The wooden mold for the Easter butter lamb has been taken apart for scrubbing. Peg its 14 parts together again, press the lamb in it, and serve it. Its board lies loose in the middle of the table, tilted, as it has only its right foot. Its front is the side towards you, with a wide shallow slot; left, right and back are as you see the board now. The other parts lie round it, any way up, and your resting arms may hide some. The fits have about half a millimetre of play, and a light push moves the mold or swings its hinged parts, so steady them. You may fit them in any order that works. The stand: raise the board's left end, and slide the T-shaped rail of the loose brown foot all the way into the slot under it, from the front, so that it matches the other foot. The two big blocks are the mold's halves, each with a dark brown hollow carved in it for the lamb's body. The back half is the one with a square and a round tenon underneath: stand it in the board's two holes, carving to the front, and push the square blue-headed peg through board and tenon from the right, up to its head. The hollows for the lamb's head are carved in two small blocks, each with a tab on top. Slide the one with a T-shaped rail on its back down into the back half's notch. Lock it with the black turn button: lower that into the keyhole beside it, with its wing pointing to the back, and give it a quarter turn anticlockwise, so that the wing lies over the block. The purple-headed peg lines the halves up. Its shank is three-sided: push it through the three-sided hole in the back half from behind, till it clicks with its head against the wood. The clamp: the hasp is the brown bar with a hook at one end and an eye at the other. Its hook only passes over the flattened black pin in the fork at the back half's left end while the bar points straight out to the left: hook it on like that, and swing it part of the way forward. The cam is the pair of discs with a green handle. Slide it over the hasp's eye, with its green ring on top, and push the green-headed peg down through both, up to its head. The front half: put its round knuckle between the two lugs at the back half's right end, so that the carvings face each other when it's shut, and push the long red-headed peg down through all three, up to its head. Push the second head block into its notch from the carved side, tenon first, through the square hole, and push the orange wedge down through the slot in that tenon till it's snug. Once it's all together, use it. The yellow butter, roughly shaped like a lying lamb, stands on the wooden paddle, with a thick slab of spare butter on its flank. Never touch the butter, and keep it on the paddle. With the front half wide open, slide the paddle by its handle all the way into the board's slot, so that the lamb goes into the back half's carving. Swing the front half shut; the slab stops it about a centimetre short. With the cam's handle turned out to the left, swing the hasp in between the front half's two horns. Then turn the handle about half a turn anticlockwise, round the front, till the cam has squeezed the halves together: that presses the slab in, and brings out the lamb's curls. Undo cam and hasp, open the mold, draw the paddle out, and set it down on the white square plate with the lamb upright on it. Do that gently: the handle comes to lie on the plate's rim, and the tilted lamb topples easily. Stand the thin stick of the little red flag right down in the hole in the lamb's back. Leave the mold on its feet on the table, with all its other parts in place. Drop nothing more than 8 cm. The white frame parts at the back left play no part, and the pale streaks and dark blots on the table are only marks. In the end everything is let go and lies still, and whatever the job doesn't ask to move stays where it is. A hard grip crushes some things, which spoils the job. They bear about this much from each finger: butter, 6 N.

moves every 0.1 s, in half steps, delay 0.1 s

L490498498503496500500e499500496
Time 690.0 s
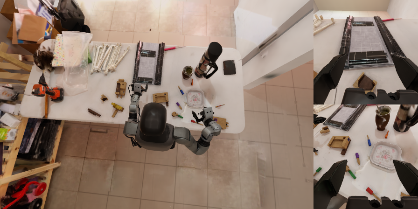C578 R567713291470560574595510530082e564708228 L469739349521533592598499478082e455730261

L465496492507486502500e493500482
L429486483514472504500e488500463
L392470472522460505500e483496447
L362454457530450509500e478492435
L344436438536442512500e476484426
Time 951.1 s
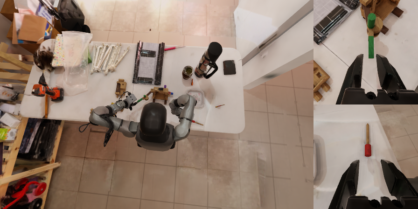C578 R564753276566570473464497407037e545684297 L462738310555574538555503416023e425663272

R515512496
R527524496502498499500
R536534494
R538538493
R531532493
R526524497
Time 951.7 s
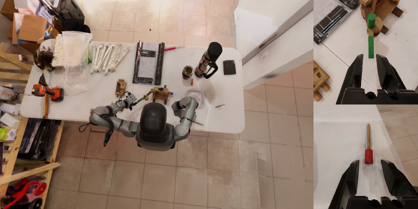C578 R569758275566570473465497406037e549688295 L462738310555574538555503416023e425663272

R516512500
R510506500
R503504497e511506494
R503502497e511506494
R502500499500500500468
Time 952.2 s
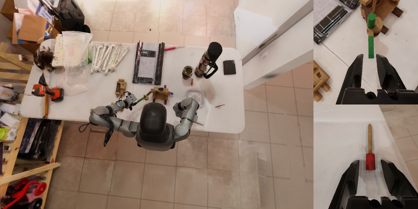C578 R572761274566570474465498406037e551690294 L462738310555574538555503416023e425663272

R500500503500500500469
R500500500500500500483
R500500500500500500491
R500500500500500500491
R499500498498500501491
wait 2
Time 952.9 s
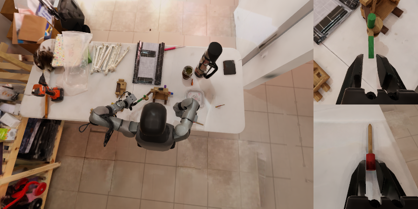C578 R572761274567570474465498406016e551690293 L462738310555574538555503416023e425663272

hold
hold
R500472500
R498444501
R486430486501510494490
R474432467501518489490
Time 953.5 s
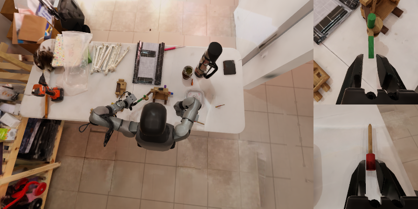C578 R572755275567570475465499406015e552686294 L462738310555574538555503416023e425663272

R473446455501526482490
R478458451501530479490
R487478464500522484490
R495488484501512492490e502502499
R499496496e507504497
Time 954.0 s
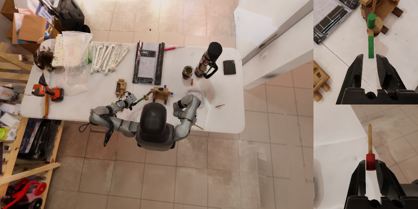C578 R568746268569564466452505412015e550680296 L462738310555574538555503416023e425663272

hold
hold
hold
hold
hold
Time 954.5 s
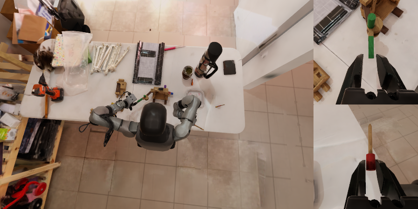C578 R568746267569563465451505413015e550681295 L462738310555574538555503416023e425663272

hold
L494502502e497502497
L479504512501496504500e495506494
L456508522499492511500e490510488
L432514534498486517500e487514484
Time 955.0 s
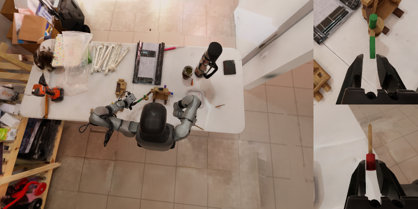C578 R568746267569563465451506413015e550681295 L461737312554574539555504417023e424664271

L415520538492480519500e485522484
L405520538488476517500e483528485
L405518538486472514500e483532488
L409520530479468509500e485534494
L420520521474466503500e488536502
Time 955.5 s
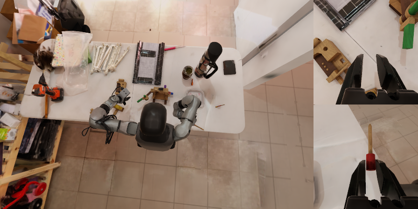C578 R568746267569563465451506413015e550681295 L446739321542580543564507424023e421668268

L435514519473466496500e492534509
L453508518474470490500e496532514
L467502516476474489500e498528517
L479500512478478489500e502520519
L484502503480482491500e503512516
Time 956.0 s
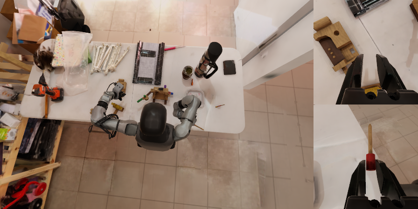C578 R568746267569563465451506413015e550681295 L436741326538585537578491438023e419677270

L489502499487486493500e502506509
L490502498492492496500e500502503
L494498499
L497494503
L497494505
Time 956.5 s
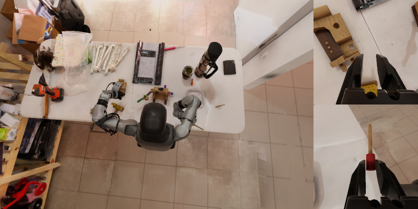C578 R568746267569563465451506413015e550681295 L435742326540586531582482446023e419679272

L497494505
L497494505
L499494506
L499494506
L501496504
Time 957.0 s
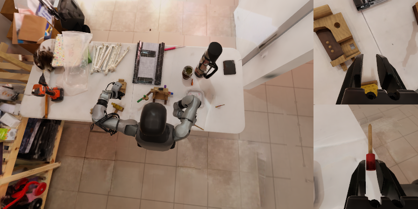C578 R568746267569563465451506413016e550681295 L434742326539586532582482446023e419679272

hold
hold
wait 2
L497500505501498502500e501502502
L486504521502492506500e502510509
L476506540502482512500e505522522
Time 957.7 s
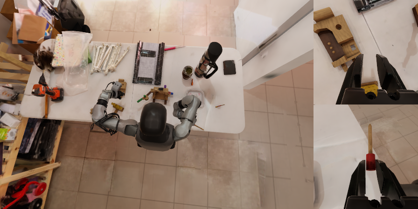C578 R568746267569563465451506413016e550681295 L434742327539586532583483446023e419679272

L464510555501472517500e511532535
L455512559496466521500e518536545
L457510558492462522500e527534555
L462510549485458523500e533530560
L471510531479460522500e541522560
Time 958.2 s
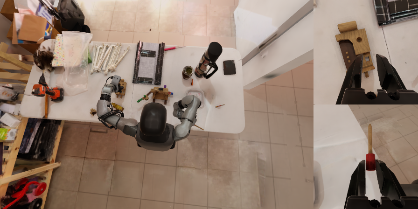C578 R568746267569563465451506413016e550681295 L429743341523589539594491466023e423686282

L484510515477464519500e543514556
L493506501475472517500e541506547
L501504494477480513500e535500536
L499502493485488510500e525498524
L497502493491494508500e512500511
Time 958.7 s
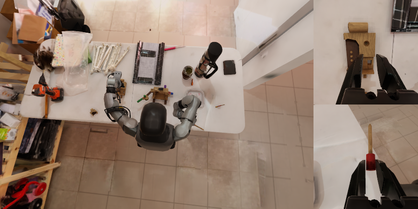C578 R568746267569563465451506413016e550681295 L429744344506596528599498488023e431689293

L496502495497498505500
hold
hold
L504498502
hold
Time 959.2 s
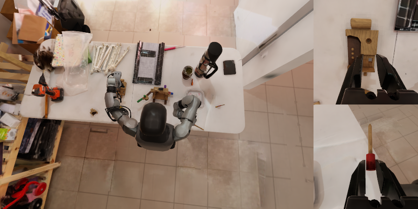C578 R568746267569563465451506413016e550681295 L428744344503597526600499491023e432689294

hold
hold
hold
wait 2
L500500500500500500539
L500500500500500500539
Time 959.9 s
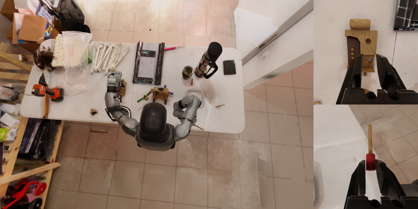C578 R568746267569563465451506413016e550681295 L428744344502597526600500491023e433689294

L500500500500500500525
L500500500500500500507
hold
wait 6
L498518504500500503500
L496536511498500504500
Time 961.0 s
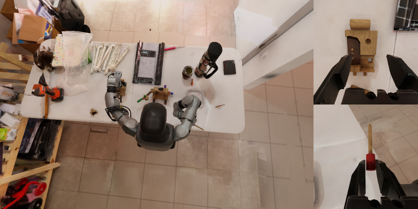C578 R568746267569563465451506413016e550681295 L429744344502597526600500490061e433689294

L493550513
L486554511498498504500
L486542509
L485532507
L487518503
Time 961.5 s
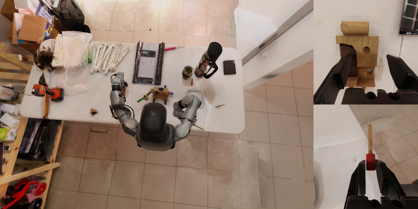C578 R568746267569563465451506413016e550681295 L429754347502597525599501490061e439693298

L490510500
L490504498
L493502498
L496502498500500503465
L495502497500498503465
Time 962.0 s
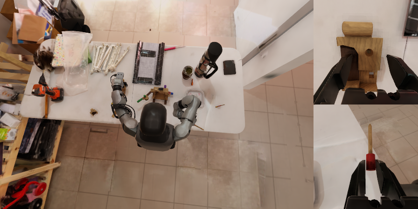C578 R568746267569563465451506413016e550681295 L428756347501597526600501491055e441693299

L499500498498500501478
L496502495497498500486
L496502498498498501486
L500500500500500500486
hold
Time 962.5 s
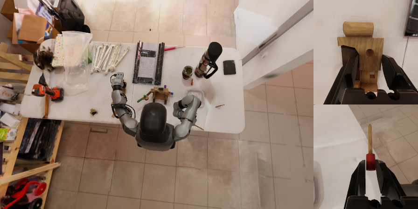C578 R568746267569563465451506413016e550681295 L428756347501597526600502491040e441693299

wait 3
R494502515514516499490
R488504530527532499490
R478508543538552500490
R469508548542560502490
R464508547542568504490e533480481
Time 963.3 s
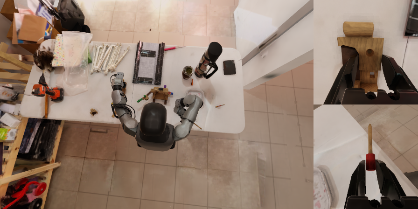C578 R566746272563568462434519427016e553677294 L428756347501597526600502491040e441693299

R460506546541570506490e536484478
R458502544536574509490
R454500542532572510490
R456496538527576511490
R455494537524576514490
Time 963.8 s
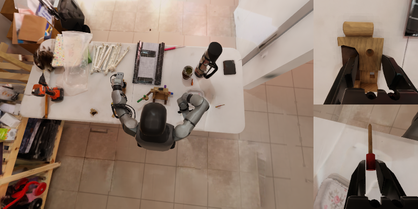C578 R559746280536581454407529479016e560673289 L428756347501597526600502491040e441693299

R458488531518578516490
R460486527513578516490
R462482526507580518490e533498468
R462480526505580519490e534502465
R463476527502578522490
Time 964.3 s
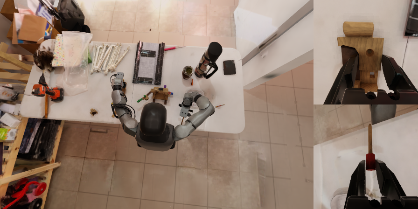C578 R551744283497587451410519539016e566670284 L428756347501597526600502491040e441693299

R461472529498576523490
R466472528493578523490
R472472525492578525490
R474470529490578526490
R477470532489576527490
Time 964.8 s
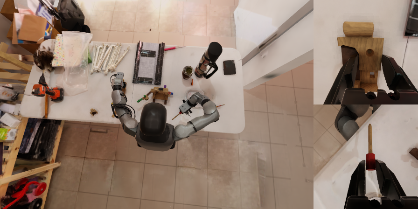C578 R543738288456581462445509583016e572670276 L428756347501597526600502491040e441693299

R482470538490574529490e520508461
R488470543490574529490e520508458
R496464555495574529490
R498460564498574530490
R512462565498576532490
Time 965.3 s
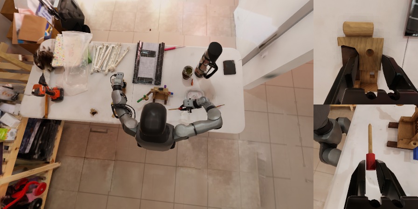C578 R541732295426567490497512599016e576671267 L428756347501597526600502491040e441693299

R520464566498576532490
R530462566501574536490
R539460567502574537490
R537464558503562536490
R534464552505554532490
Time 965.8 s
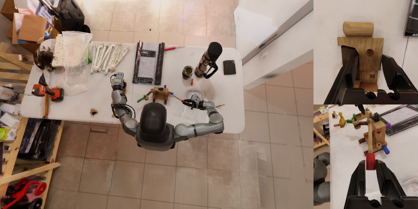C578 R546726307418547533547522586016e577671262 L428756347501597526600502491040e441693299

R522474534505532519490
R511482520505514509490
R504492512
R503494507
R505494506
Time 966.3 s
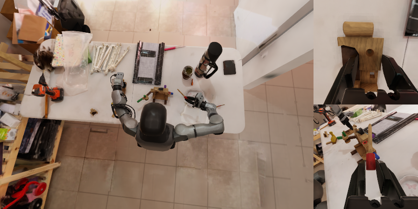C578 R549722312420537548559527576016e578671261 L428756347501597526600502491040e441693299

R504494505
R504496505
R503498503
hold
hold
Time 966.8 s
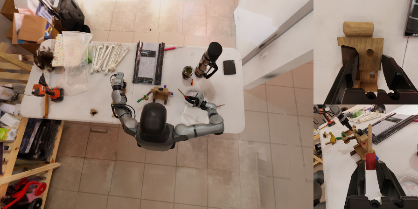C578 R550722312421537549559526576016e578671261 L428756347501597526600502491040e441693299

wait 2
L499460498
L499422496
L544396510508508481490
L601394526513518456490
L626394522515522442490
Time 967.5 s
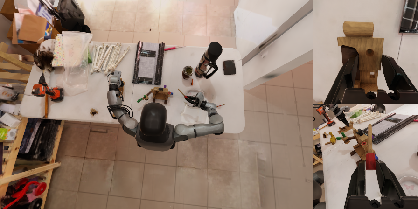C578 R550722312421537549559526576016e578671261 L426746345500597524600502492040e436689297

L627392513515522436490
L623384503516524433490
L625376499519526431490
L616368491519530431490
L613360483520532430490
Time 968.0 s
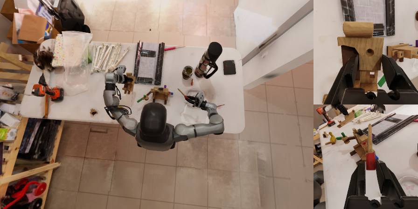C578 R550722312421537549559526576016e578671261 L453722346549583528587457475040e433681295

L604356475524536431490
L599354466527540429490
L597364448524548431490e487480484
L595376430520556432490e490486488
L595428405510566446490
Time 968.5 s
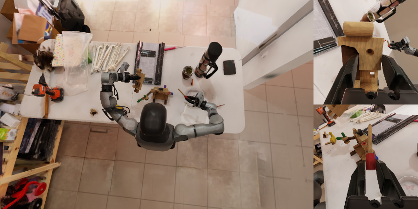C578 R550722312421537549559526576016e578671261 L471698340584550520553430452040e431678293

L596472386504572458490
L593508383512574467490
L595518385523572468490
L594524388529564463490
L591522390530556458490
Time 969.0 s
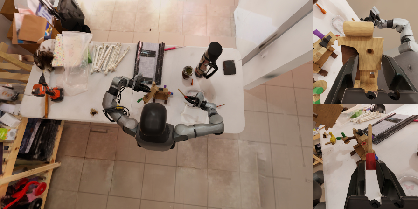C578 R550722312421537549559526576016e578671261 L490698317593525474504422437040e430684292

L595510392524540447490
L598498395516528438490
L598474421501500432490
L597456445487480430490
L582456490470460444490
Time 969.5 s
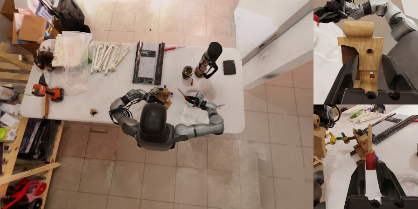C578 R550722312421537549559526576016e578671261 L513706291587492452459434437040e435705289

L569460524461450455490
L556488553451446475490
L548506562446448484490
L537536568442448498490
L530556569440450505490
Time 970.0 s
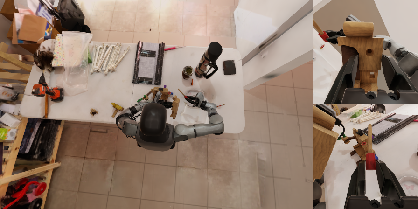C578 R550722312421537549559526576016e578671261 L528707297593464496467421448040e443721277

L523574561440456512490
L520584553442460514490
L513588536447468517490e539524443
L509584521453474518490e537520444
L504566517466478515490
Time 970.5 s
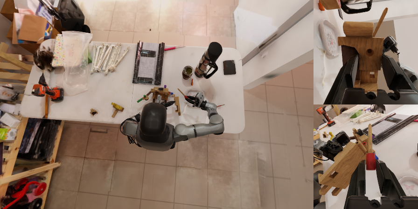C578 R550722312421537549559526576016e578671261 L533726306592483535490403480040e450728266

L502554519473480514490
L503524513484488505490
L502502509494494499490
L502486506501496494490
L502484506502496493490
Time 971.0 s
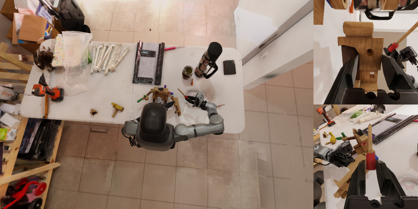C578 R550722312421537549559526576016e578671261 L533740308589503545503400499040e454730260

L502482506502496493490
L504480505502498493490
L501484502
L501488502
L501492502
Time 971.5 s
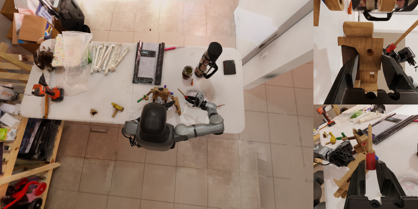C578 R550722312421537549559526576016e578671261 L533738309589501546501400499040e454730260

L500496500
hold
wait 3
L497500505
L492500509
L489500512
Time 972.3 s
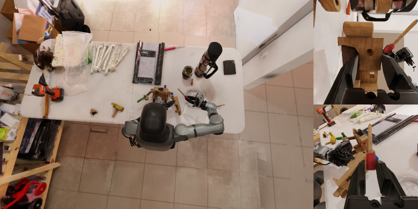C578 R550722312421537549559526576016e578671261 L533737309588500547501400498040e454730260

L490500510
L492498509e507502492
L492500509e510502490
L489502512
L486508511
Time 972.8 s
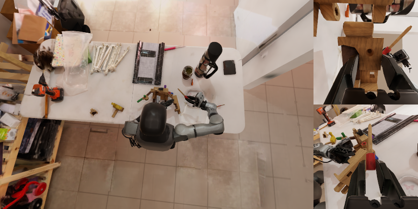C578 R550722312421537549559526576016e578671261 L531736311588498547499400499040e454730260

L486506511
L484506515
L482506519e505502496
L480506524e506502495
L481506521
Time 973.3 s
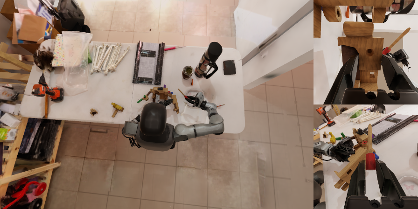C578 R550722312421537549559526576016e578671261 L529736312589498545499400498040e454730260

L484508515
L490506510
L493506508
L493506508
L493506508
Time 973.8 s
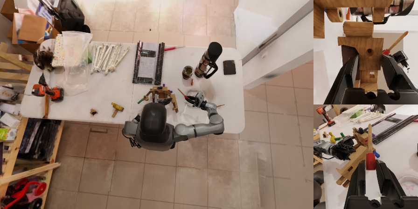C578 R550722312421537549559526576016e578671261 L528736313589499545500400498040e454730260

L497502505
hold
L503500497
L503500497
L503500497
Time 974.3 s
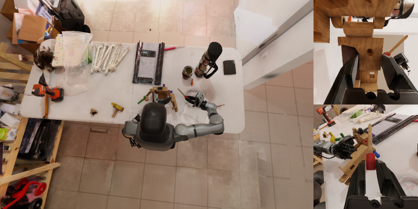C578 R550722312421537549559526576016e578671261 L527737315588500547501400498040e454730260

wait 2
L500498503
L498498510499500498490
L498500510
L494500512
L491500518e513502500
